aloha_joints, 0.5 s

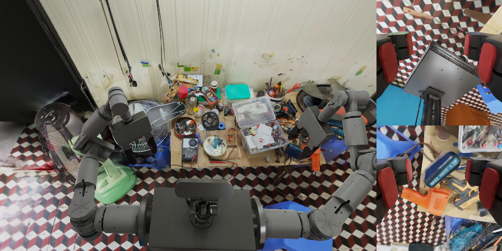R joints 1 41 24 -54 75 111 -101, 469 -568 137, 0 0 -100, 97 24 0, 106. L joints -158 -76 135 -91 -77 126 -101, 377 304 173, -16 -10 -98, 51 -86 0, 106. Camera -133 34 1333, 52 2 -85, 3 -100 -1
[-2.758, -1.323, 2.361, -1.587, -1.349, 2.197, -1.755, 1.00, 0.023, 0.723, 0.424, -0.946, 1.313, 1.937, -1.767, 1.00]

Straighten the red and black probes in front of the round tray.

[-2.758, -1.323, 2.361, -1.587, -1.349, 2.197, -1.755, 1.00, 0.014, 0.722, 0.423, -0.954, 1.317, 1.930, -1.765, 1.00]
